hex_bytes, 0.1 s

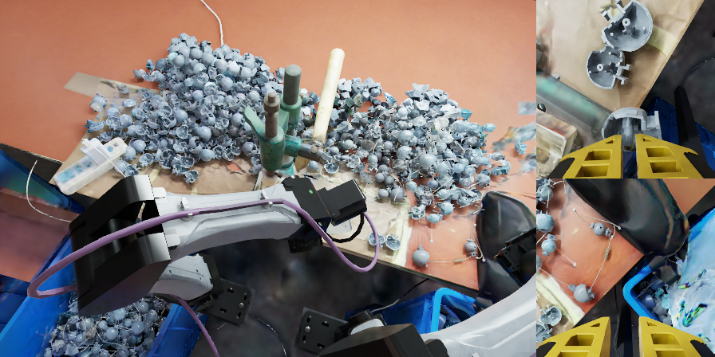R 408 494 94, 36 91 19, 45 0 -89, 13. L 70 631 213, 5 96 27, 17 26 -95, 4. Camera 702, 0 88 47, 100 0 0

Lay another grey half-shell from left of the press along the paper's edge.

800800800800800800DCB8AE80780C7E67E6886FFF
